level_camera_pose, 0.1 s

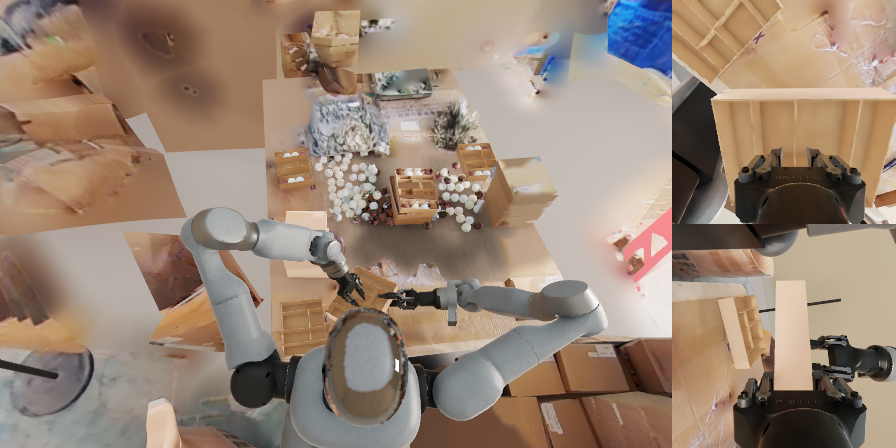R 164 1209 410, -98 21 5, -21 -97 14, 45. L 89 1218 404, 43 86 -28, 55 0 84, 33. Camera 1422, 0 86 51, 100 0 0
R541802352402521505479403514045 L522804351543586472555500584033

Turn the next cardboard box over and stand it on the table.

R541802352402522505479403514000 L522804351543585472555500584000
